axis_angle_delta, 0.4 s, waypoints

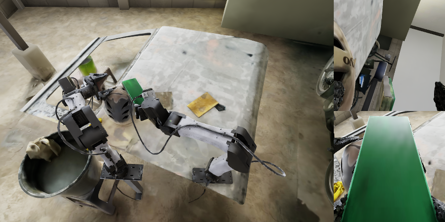R 262 129 252, 72 53 -44, 51 -84 -17, 74. L 385 326 246, 71 -69 -14, 25 6 97, 92. Camera -192 -3 935, 52 2 -85, 5 -100 1

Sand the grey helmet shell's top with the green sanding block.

right position: 0.2 0.0 0.7; rotation: 0.85 -0.46 -0.26 1.9; gripper: 6.0
left position: -0.8 -0.4 -2.9; rotation: -0.23 0.96 0.18 2.6; gripper: 9.4
